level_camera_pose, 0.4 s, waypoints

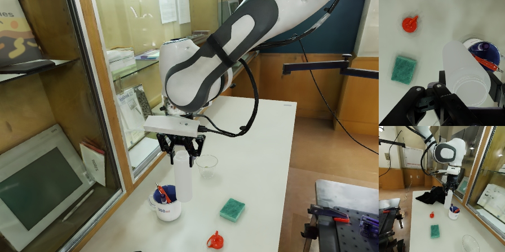R -47 420 600, -3 100 -1, -96 -2 29, 54. Camera 674, -3 45 89, 100 6 0
R488605400497600499404498529054

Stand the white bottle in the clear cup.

R503604438500600500404500528014
